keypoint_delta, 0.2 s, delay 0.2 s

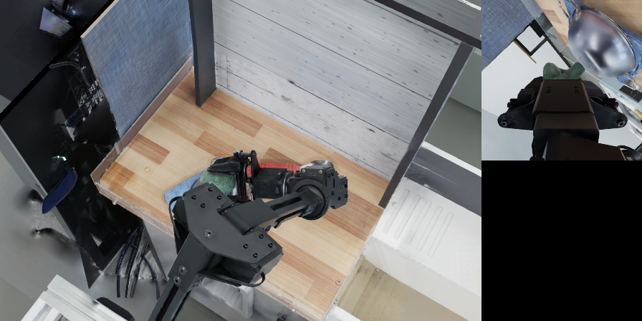R -29 777 360, -94 29 18, 9 72 -69, 41. Camera 858, 0 89 45, 100 0 0

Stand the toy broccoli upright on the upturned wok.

R498510500500503496498496501
